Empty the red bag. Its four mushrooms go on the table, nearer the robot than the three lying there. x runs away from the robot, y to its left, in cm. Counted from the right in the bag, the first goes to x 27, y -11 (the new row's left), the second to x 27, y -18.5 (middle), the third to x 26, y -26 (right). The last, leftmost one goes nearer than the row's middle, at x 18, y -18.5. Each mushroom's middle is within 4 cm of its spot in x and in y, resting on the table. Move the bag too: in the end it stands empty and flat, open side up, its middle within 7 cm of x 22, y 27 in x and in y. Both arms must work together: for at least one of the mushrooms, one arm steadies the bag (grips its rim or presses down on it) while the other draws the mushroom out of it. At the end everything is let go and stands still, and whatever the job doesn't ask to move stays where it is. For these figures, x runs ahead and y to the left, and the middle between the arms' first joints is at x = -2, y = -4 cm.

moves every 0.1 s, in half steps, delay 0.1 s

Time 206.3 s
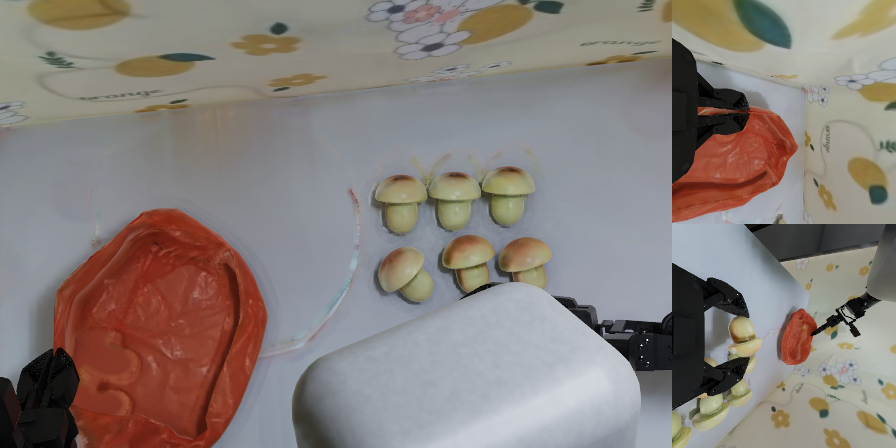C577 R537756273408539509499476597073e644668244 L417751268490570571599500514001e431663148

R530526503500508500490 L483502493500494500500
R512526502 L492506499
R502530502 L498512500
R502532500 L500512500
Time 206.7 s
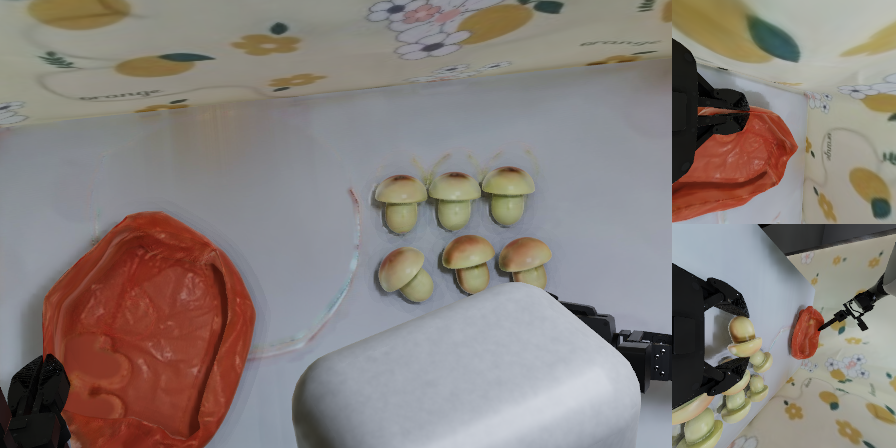C577 R542763273409539513503476597073e643671243 L414753266487570570598500517001e432663147

R502526500 L500510502
R502520502 L500508502
R500516502 L500508500
R500512502 L500506500
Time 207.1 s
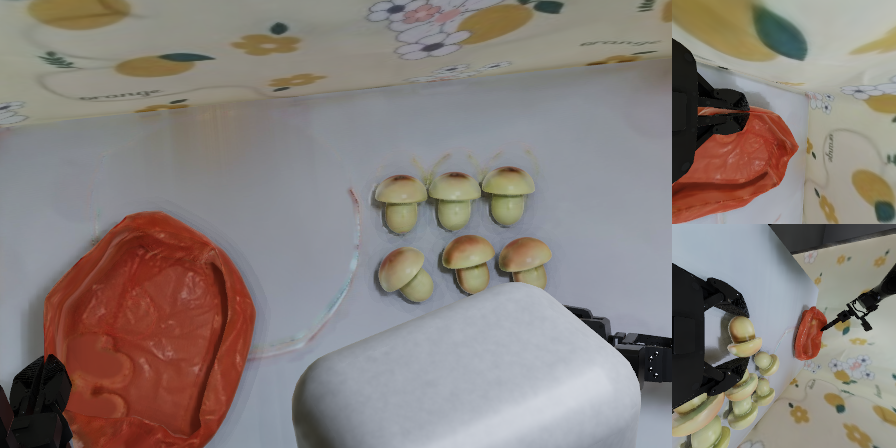C577 R543768273409539513504476597073e640676243 L414754266487570571598500518001e432664148

R500510502 L500506500
R500510502e496512489 L502506500
R500510502e496512489 L502506500
R499508504 L500506500
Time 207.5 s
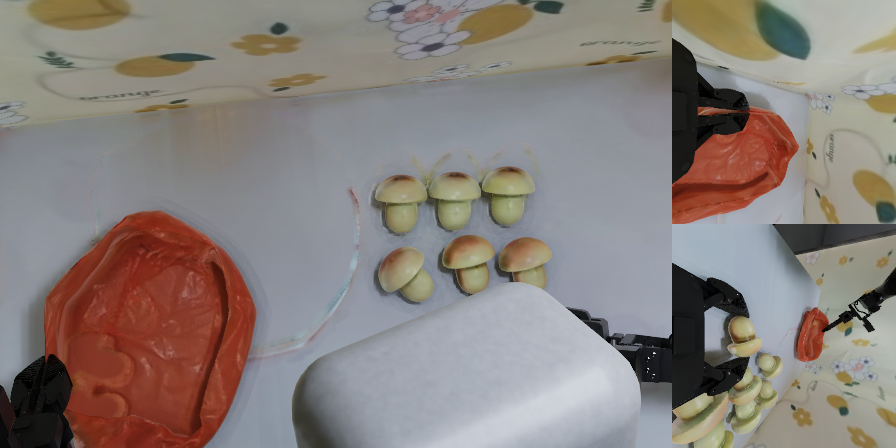C577 R543771273409539513503476597073e639678242 L414755266487570571598500518001e432665148

R499504504 L500506500
hold
hold
hold
